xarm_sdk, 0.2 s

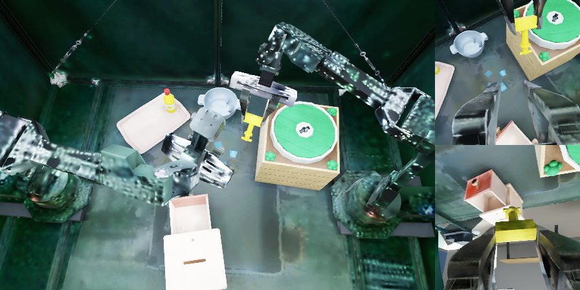R 124 -99 293, -46 18 -87, -28 -96 -5, 42. L 32 -9 324, 66 -38 -65, -50 -87 1, 27. Camera -232 -27 927, 41 2 -91, 5 -100 1
right.set_servo_cartesian([123.7, -99.1, 293.2, -176.4, 29.7, -14.3])
right.set_gripper_position(565)
left.set_servo_cartesian([32.3, -9.4, 323.8, 179.5, -49.3, -29.4])
left.set_gripper_position(365)

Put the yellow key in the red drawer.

right.set_servo_cartesian([118.9, -79.7, 286.7, -177.8, 35.0, -21.0])
right.set_gripper_position(0)
left.set_servo_cartesian([38.3, -12.7, 319.8, 179.5, -48.0, -29.3])
left.set_gripper_position(371)
